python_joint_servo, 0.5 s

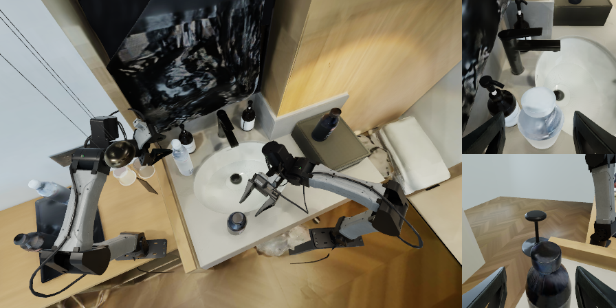R joints 53 89 68 -19 -80 -36, 77 -26 185, -70 70 -11, 71 70 -5, 60. L joints -6 73 85 -58 48 40, 288 243 238, 38 -78 -49, -91 -42 -3, 59. Camera -102 46 889, 46 -3 -89, -6 -100 0
right.servo_j([0.919, 1.549, 1.192, -0.330, -1.400, -0.632])
right.gripper.move(0.060)
left.servo_j([-0.107, 1.279, 1.475, -1.004, 0.833, 0.695])
left.gripper.move(0.059)

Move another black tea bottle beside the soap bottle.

right.servo_j([0.911, 1.551, 1.217, -0.332, -1.395, -0.646])
left.servo_j([-0.232, 1.304, 1.357, -0.800, 0.728, 0.546])
left.gripper.move(0.060)
